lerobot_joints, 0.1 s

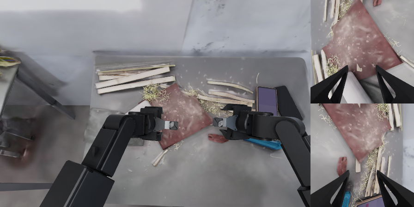R joints -61 15 48 -45 0 61 25, 624 -111 82, 35 36 -86, 93 -3 36, 68. L joints 62 -16 -60 40 0 -58 -10, 616 111 50, 29 -43 -85, -95 1 -33, 68. Camera 409 103 764, 37 4 -93, 4 -100 -3
{"right_j1.pos": -60.5, "right_j2.pos": 15.4, "right_j3.pos": 48.4, "right_j4.pos": -45.4, "right_j5.pos": 0.3, "right_j6.pos": 61.2, "right_j7.pos": 24.6, "right_grip.pos": 68, "left_j1.pos": 61.9, "left_j2.pos": -16.2, "left_j3.pos": -59.6, "left_j4.pos": 39.9, "left_j5.pos": 0.1, "left_j6.pos": -57.9, "left_j7.pos": -9.8, "left_grip.pos": 68}

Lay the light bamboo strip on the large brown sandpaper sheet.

{"right_j1.pos": -58.1, "right_j2.pos": 19.3, "right_j3.pos": 42.8, "right_j4.pos": -55.4, "right_j5.pos": -9.6, "right_j6.pos": 65.3, "right_j7.pos": 36.6, "right_grip.pos": 100, "left_j1.pos": 61.3, "left_j2.pos": -21.0, "left_j3.pos": -53.7, "left_j4.pos": 52.6, "left_j5.pos": 8.6, "left_j6.pos": -61.7, "left_j7.pos": -21.5, "left_grip.pos": 100}
